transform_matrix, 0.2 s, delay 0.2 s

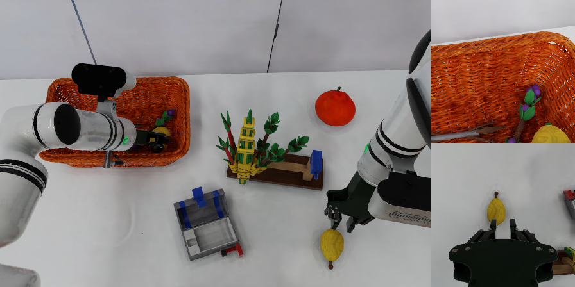R 323 -219 126, -20 11 -97, 19 98 8, 18. L 529 108 60, 44 -29 -85, -30 -94 16, 38. Camera 110 -6 764, 50 -1 -87, -2 -100 0
right matrix: -0.963 0.186 -0.197 0.323 0.166 0.980 0.113 -0.219 0.214 0.076 -0.974 0.126; gripper: 0.018
left matrix: 0.842 -0.305 0.445 0.529 -0.188 -0.939 -0.287 0.108 0.505 0.158 -0.849 0.060; gripper: 0.038

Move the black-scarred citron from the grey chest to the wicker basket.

right matrix: -0.955 0.197 -0.220 0.324 0.181 0.979 0.094 -0.222 0.234 0.050 -0.971 0.113; gripper: 0.057
left matrix: 0.842 -0.305 0.444 0.530 -0.184 -0.938 -0.295 0.106 0.507 0.166 -0.846 0.061; gripper: 0.052
